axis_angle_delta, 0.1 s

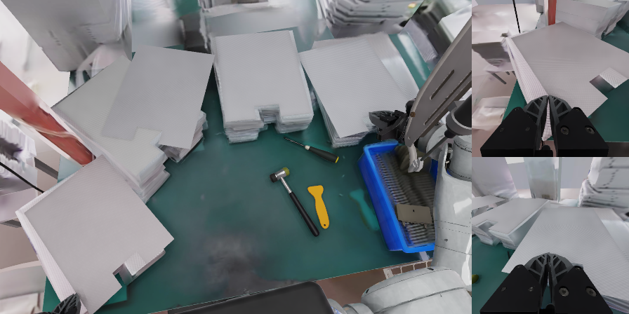R 423 -453 142, 80 25 -54, 25 -97 -7, 0. L 144 374 66, 69 0 -72, -2 -100 -3, 0. Camera 97 0 790, 40 -9 -91, -21 -98 0

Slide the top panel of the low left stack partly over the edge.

right position: 0.0 0.0 0.0
left position: -0.3 0.3 0.9; rotation: -0.81 -0.03 -0.58 0.9; gripper: 1.5
